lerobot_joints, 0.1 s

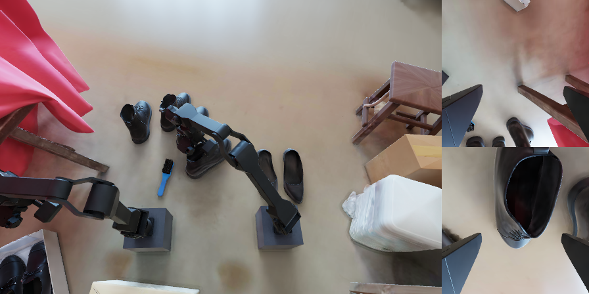R joints 46 141 118 -73 12 -90, 340 45 159, 8 -22 -97, 70 71 -11, 86. L joints 83 85 78 -71 10 -67, 68 540 326, 19 17 -97, 50 83 25, 86. Camera -154 -18 1085, 46 -2 -89, -2 -100 1
{"right_j1.pos": 45.7, "right_j2.pos": 141.3, "right_j3.pos": 118.1, "right_j4.pos": -73.2, "right_j5.pos": 12.1, "right_j6.pos": -89.6, "right_grip.pos": 100, "left_j1.pos": 82.8, "left_j2.pos": 85.1, "left_j3.pos": 77.8, "left_j4.pos": -71.1, "left_j5.pos": 10.0, "left_j6.pos": -66.6, "left_grip.pos": 100}

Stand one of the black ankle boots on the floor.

{"right_j1.pos": 46.8, "right_j2.pos": 142.4, "right_j3.pos": 119.9, "right_j4.pos": -74.1, "right_j5.pos": 12.3, "right_j6.pos": -91.2, "right_grip.pos": 100, "left_j1.pos": 82.8, "left_j2.pos": 85.1, "left_j3.pos": 77.8, "left_j4.pos": -71.1, "left_j5.pos": 10.0, "left_j6.pos": -66.6, "left_grip.pos": 100}
